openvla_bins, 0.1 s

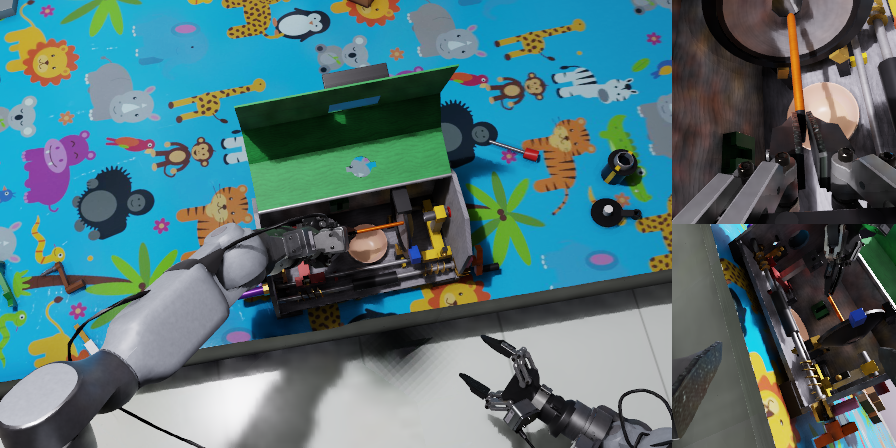R 234 229 1287, -79 -52 31, 26 -76 -60, 100. L 27 17 1332, 58 -12 81, 19 98 0, 6. Camera 1605, 0 -36 -93

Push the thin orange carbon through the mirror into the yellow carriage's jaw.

128 128 128 128 128 128 253 130 128 128 128 128 128 0
